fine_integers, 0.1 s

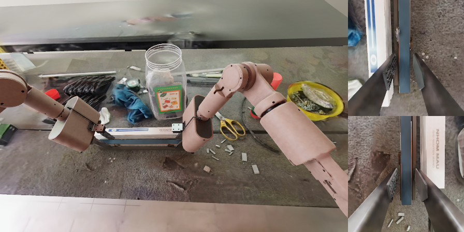R 522 -61 45, 1 37 -93, 100 0 1, 32. L 518 207 46, 1 -38 -93, -100 -1 -1, 30. Camera 254 -78 573, 59 7 -80, 4 -100 -5
52182,-6096,4487,-20131,-20161,-3956,3184,51823,20671,4620,20240,-20046,4011,3009

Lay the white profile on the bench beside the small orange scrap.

52113,-6336,7498,-20120,-20176,-3947,3228,51833,20673,5752,20240,-20046,4011,2952
